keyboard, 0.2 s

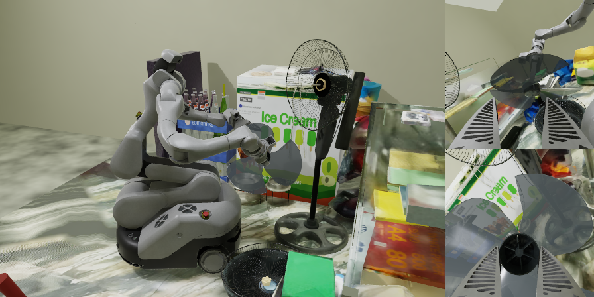R 201 712 1830, 24 50 83, 52 66 -54, 77. L 162 666 2049, 34 6 -94, -85 45 -28, 95. Base. Head -18 31. Camera 1312, 0 34 94, 100 0 0

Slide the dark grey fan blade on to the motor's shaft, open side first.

R> r15 w16 i2 q2 l2 x11 L> d3 f2 s16 e1 l1
